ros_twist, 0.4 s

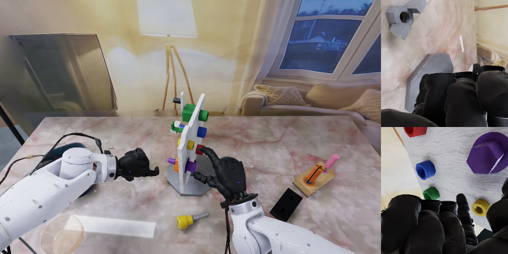R 450 -45 211, 36 92 -16, -83 24 -50, 51, tips -27 -120 183, -23 -184 188, -18 -134 104, -4 -136 98, 14 -135 95. L 521 163 83, 30 3 -95, 34 -94 8, 69, tips -20 107 201, -12 197 191, 1 131 108, 14 131 99, 30 132 94. Camera 91 -13 720, 71 0 -71, 1 -100 0

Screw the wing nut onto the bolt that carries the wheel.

right_twist: {linear: {x: 0.001, y: -0.001, z: -0.001}, angular: {x: 0.00, y: 0.00, z: -0.01}}
right_gripper: {position: 0.052}
right_thumb: {thumb_x: 0.000, thumb_y: 0.000, thumb_z: 0.000}
right_index: {index_x: 0.000, index_y: 0.000, index_z: 0.000}
right_middle: {middle_x: 0.000, middle_y: 0.000, middle_z: 0.000}
right_ring: {ring_x: 0.000, ring_y: 0.000, ring_z: 0.000}
right_little: {little_x: 0.000, little_y: 0.000, little_z: 0.000}
left_twist: {linear: {x: 0.010, y: 0.020, z: -0.010}, angular: {x: 0.27, y: -0.34, z: -0.17}}
left_gripper: {position: 0.071}
left_thumb: {thumb_x: 0.000, thumb_y: 0.000, thumb_z: 0.000}
left_index: {index_x: 0.000, index_y: 0.000, index_z: 0.000}
left_middle: {middle_x: 0.000, middle_y: 0.000, middle_z: 0.000}
left_ring: {ring_x: 0.000, ring_y: 0.000, ring_z: 0.000}
left_little: {little_x: 0.000, little_y: 0.000, little_z: 0.000}
